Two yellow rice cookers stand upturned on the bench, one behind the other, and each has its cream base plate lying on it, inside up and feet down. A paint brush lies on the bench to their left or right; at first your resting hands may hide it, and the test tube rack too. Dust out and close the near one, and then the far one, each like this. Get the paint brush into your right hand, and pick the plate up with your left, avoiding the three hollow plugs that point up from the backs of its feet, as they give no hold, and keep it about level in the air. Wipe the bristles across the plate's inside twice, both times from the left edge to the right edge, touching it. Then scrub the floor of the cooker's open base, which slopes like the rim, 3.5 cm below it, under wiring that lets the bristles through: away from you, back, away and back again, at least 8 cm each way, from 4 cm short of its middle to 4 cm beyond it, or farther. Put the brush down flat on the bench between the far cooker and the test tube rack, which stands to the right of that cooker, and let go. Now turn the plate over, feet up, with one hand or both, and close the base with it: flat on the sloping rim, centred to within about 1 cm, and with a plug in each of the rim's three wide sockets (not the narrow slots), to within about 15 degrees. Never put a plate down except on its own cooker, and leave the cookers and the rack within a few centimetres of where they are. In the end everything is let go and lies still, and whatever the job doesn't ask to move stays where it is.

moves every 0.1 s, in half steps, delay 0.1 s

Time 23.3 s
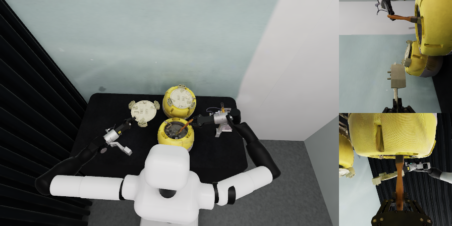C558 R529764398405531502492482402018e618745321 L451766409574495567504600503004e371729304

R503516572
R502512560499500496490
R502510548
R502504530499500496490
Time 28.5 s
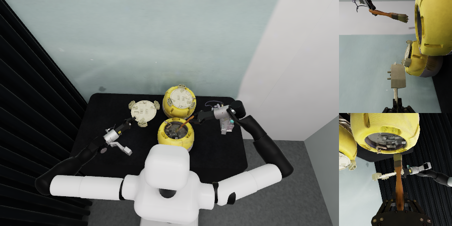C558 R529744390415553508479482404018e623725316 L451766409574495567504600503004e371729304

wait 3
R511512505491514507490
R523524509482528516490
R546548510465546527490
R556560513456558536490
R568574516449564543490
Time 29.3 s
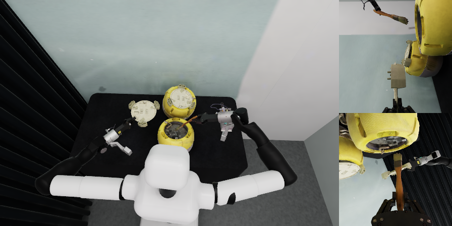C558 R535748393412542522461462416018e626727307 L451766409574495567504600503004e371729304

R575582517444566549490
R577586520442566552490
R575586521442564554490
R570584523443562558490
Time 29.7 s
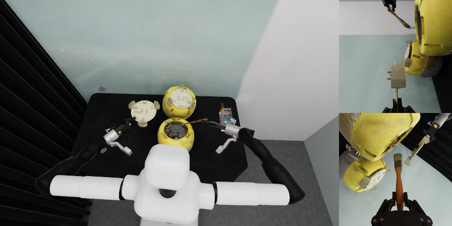C558 R550761399417523552454420461018e628728291 L451766409574495567504600503004e371729304

R566586526445560559490
R558588529445558561490
R552588532447558561490
R541588535450558563490
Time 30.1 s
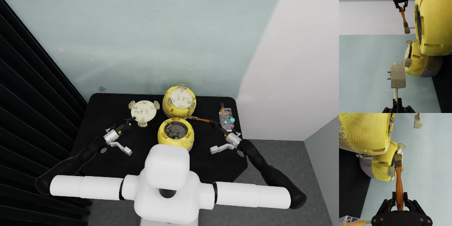C558 R564776406439514578490401510018e628728288 L451766409574495567504600503004e371729304

R531588536450556565490
R519590540452556569490
R514588545456556568490
R502592548458556568490
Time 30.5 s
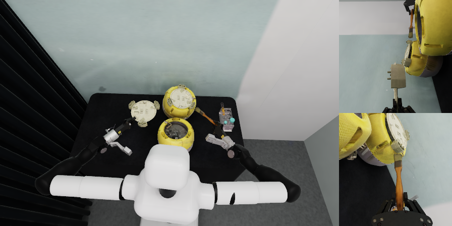C558 R572792415468521592547419535018e627734296 L451766409574495567504600503004e371729304

R499592555458556568490
R483590561460556570490e465582571
R480590563464560569490e452590571
R473596560468556567490
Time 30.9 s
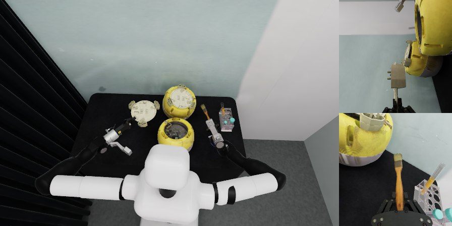C558 R572810427493540592591466522018e622747311 L451766409574495567504600503004e371729304

R471600556469552558490
R484588536482532533490
R492578513495510511490
R504564498
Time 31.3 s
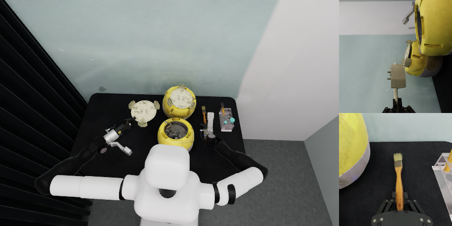C558 R567827436503553585600500497018e611760322 L451766409574495567504600503004e371729304

R501544494
R500518498
R499514494
R499512494498500498519
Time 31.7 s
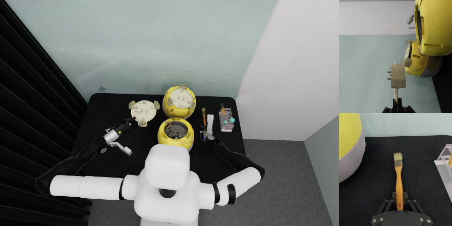C558 R567833436503553585600500496018e609763323 L451766409574495567504600503004e371729304

R499510494498500500519
R499510494498500500517
R499508496
R499506496
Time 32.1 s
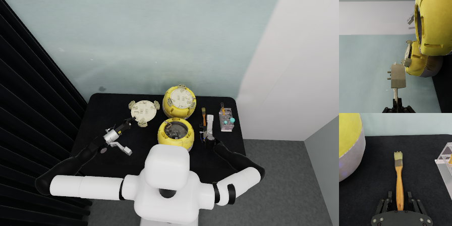C558 R567834436503554584600500496035e609763322 L451766409574495567504600503004e371729304

R502506498
R502506498
R501506496
R501506496
R502506498
R502506498
R499506496
R499506496
R502506498
R502506498
R500488486
R499468476
R488436471498486500500 L506492499486500488497
R476412471496474501500 L510484499471500475497
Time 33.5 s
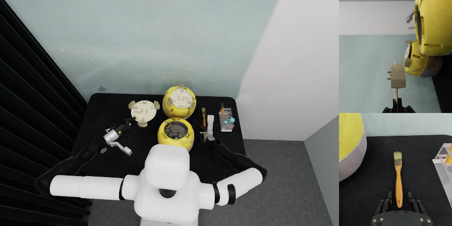C558 R567830433502555584600500498036e612760320 L451766409574495567506600501004e370729303

R461386481498462500510 L520470496457502459497
R440376487498450502510 L522462497445502447497
R433372494500452502512 L528458494438502439497
R431374499502458502507 L530454494433502436497
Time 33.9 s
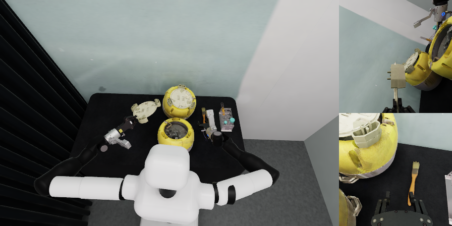C558 R557809428477557579596501528046e620748316 L454761410572496569537587466004e370728302

R421378500502462502510 L533456494433504434497
R421380500504466499507 L531458494433504432497
R415380501506468501510e488490532 L531468494433504432497
R411382501504470501506e481494543 L531474494433502432497
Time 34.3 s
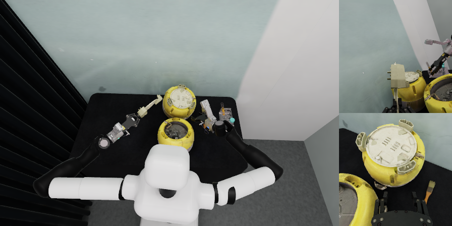C558 R541785427456557570585502552057e620742319 L459754409571497571568532434004e370727301

R412384503504472501510 L531484494433502432497
R410384505504472499507 L535488492433504432497
R410386505504472499508 L533498494433504432497
R408386506504472499505 L533502494435502430497
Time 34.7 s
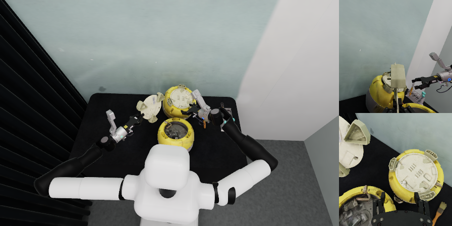C558 R523763427442556560572501569068e615738329 L464752409569498572566460436004e370728302

R410390505501468496500 L533512494435500430497
R408390506499464492500 L535520492433502430497
R427448515497472492500 L533520494437502435497
R449504525495480493500 L533522492470502455497
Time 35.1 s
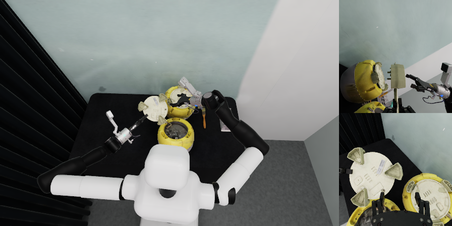C558 R505743427431558544554499584071e605729343 L470755408567499574531410470004e371730305

R478528517493492493500 L528516494495502474497
R493510509 L514516498497500490497
Re502490498 L502508502e500514500
Re504490498
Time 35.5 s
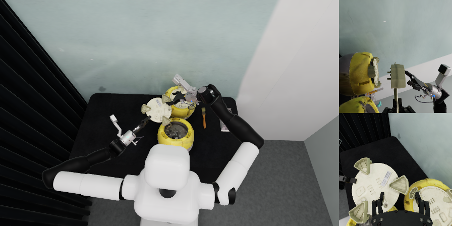C558 R500745429431561539548499588071e599726348 L474758408567493574517404476004e371734310

R502502504 L502502498
R504502503 L504502498
R502502502
R502502502 L504500498
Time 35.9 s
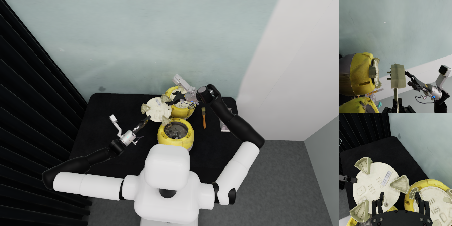C558 R500745429431561538548499588071e599724348 L473758408567494574517404477004e371734310

hold
hold
hold
hold
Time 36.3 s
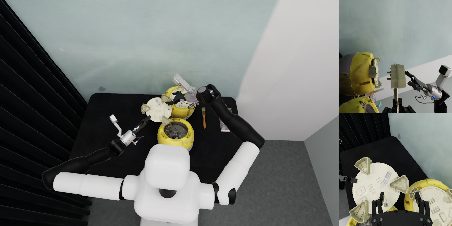C558 R500745429431561539548499587071e599724348 L473758408567494574517404477004e371734310

hold
hold
hold
hold
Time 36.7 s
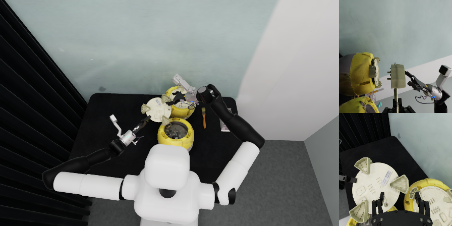C558 R500745429431561539548500587071e599724348 L473758408567494574517404477004e371735310

hold
hold
R494504503504500503500
R489510505509498507500
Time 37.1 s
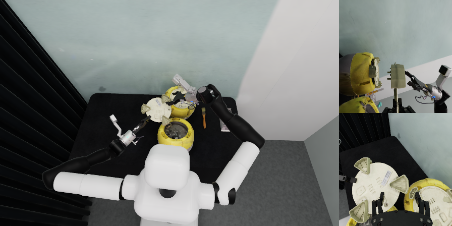C558 R500745430431561539549499587071e600725348 L473758408567494574517404477004e371735310

R478520505514498512500
R471522508518498514500
R469526506518496514500
R469526506518496514500
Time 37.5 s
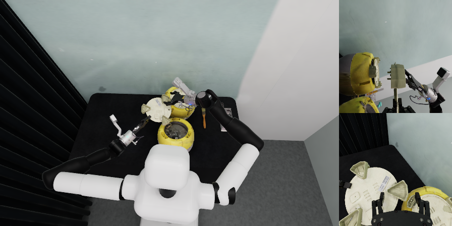C558 R496747432426550545548493587071e601730347 L473758408567494574517404477004e371735310

R476524505514498512500
R480522501509498509500
R488512500504498503460
R493508495502498502460
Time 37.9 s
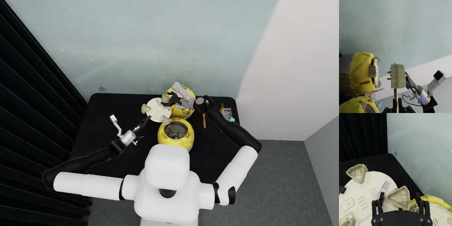C558 R492751434422539549548488587066e601736346 L474758408567494574516404477004e371735310

R495500495500500502460
R502500504500502500460
R502500504500502500460
R502500504500500500460
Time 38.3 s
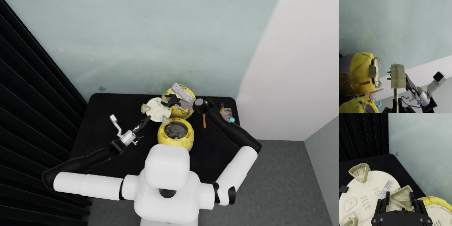C558 R491751433421539548547488587046e601737346 L473758408567494574516404477004e371735310

hold
hold
R501500504
R501500504
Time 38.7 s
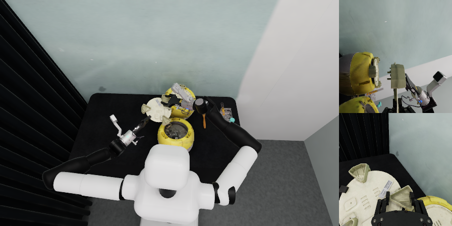C558 R491751433421539548547489587046e601737346 L474758408567494574516404477004e371735310

R502500504
R502500504
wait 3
L500500500500500500521
L500500498500500500521
L486502488500500500517
R495498493 L471506481
R504512485494490497490 L443512479503506510500
